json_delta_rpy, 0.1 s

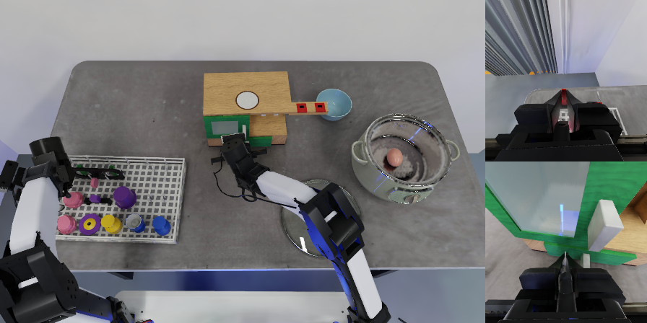R 502 22 40, 79 14 -60, 19 -98 1, 0. L 296 551 160, 2 80 -60, 100 -3 -1, 9. Camera -4 8 915, 46 -1 -89, 0 -100 1

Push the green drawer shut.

{"right": {"position": {"x": -10.7, "y": -1.5, "z": 3.0}, "rotation": {"roll": -0.1, "pitch": 0.2, "yaw": 0.0}}, "left": {"position": {"x": 8.1, "y": -8.6, "z": 0.8}, "rotation": {"roll": -1.1, "pitch": -2.1, "yaw": -0.6}, "grip": 0.00}}
